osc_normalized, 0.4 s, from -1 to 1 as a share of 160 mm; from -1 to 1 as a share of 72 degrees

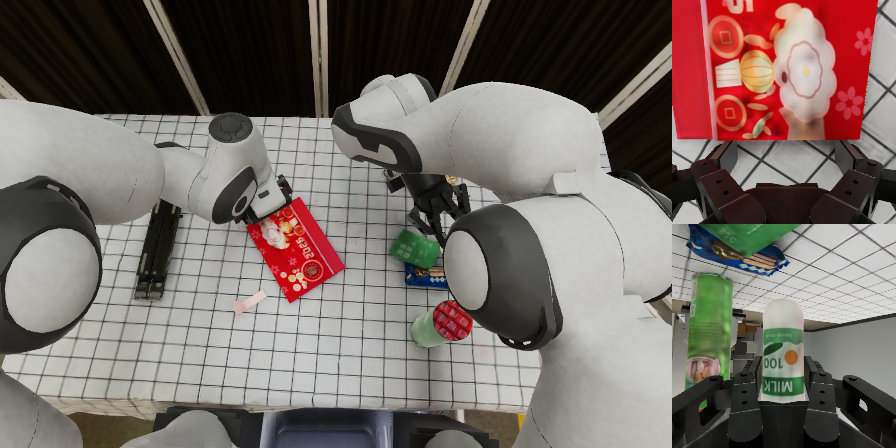R 424 -229 141, -78 -53 -34, 56 -83 0, 36. L 507 179 7, -1 0 -100, -60 80 1, 85. Camera 160 -14 838, 36 3 -93, 7 -100 0

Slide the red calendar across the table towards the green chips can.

[0.000, 0.000, 0.000, 0.000, 0.000, 0.000, 1.00, -0.028, -0.020, 0.000, 0.000, -0.001, 0.003, -1.00]
